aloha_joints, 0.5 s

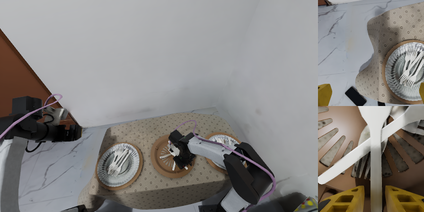R joints 33 97 56 -50 0 0, 230 -159 24, -1 0 -100, 55 -84 0, 22. L joints 13 78 98 -83 5 10, 279 360 303, 47 2 -88, 2 -100 -1, 94. Camera -47 -26 795, 69 -2 -73, -5 -100 -2
[0.225, 1.358, 1.710, -1.445, 0.088, 0.183, 1.00, 0.580, 1.690, 0.982, -0.867, 0.000, 0.000, 0.23]

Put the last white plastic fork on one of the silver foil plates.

[0.225, 1.358, 1.710, -1.445, 0.088, 0.183, 1.00, 0.576, 1.690, 0.978, -0.868, 0.000, -0.005, 0.10]
